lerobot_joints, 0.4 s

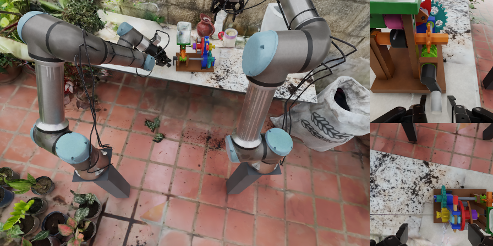R joints 93 -74 69 -84 -88 4, 593 -240 313, -1 3 -100, 2 100 3, 87. L joints 59 -58 103 -161 -127 -128, 573 41 58, -2 -69 -73, -100 2 1, 34. Camera -341 3 944, 49 -4 -87, -4 -100 2
{"right_j1.pos": 93.0, "right_j2.pos": -74.5, "right_j3.pos": 68.9, "right_j4.pos": -84.0, "right_j5.pos": -88.3, "right_j6.pos": 4.1, "right_grip.pos": 99, "left_j1.pos": 59.4, "left_j2.pos": -57.7, "left_j3.pos": 103.5, "left_j4.pos": -160.7, "left_j5.pos": -126.8, "left_j6.pos": -128.2, "left_grip.pos": 39}

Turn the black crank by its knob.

{"right_j1.pos": 93.0, "right_j2.pos": -74.5, "right_j3.pos": 68.9, "right_j4.pos": -84.0, "right_j5.pos": -88.3, "right_j6.pos": 4.1, "right_grip.pos": 100, "left_j1.pos": 59.1, "left_j2.pos": -56.9, "left_j3.pos": 103.5, "left_j4.pos": -161.7, "left_j5.pos": -126.7, "left_j6.pos": -128.5, "left_grip.pos": 0}
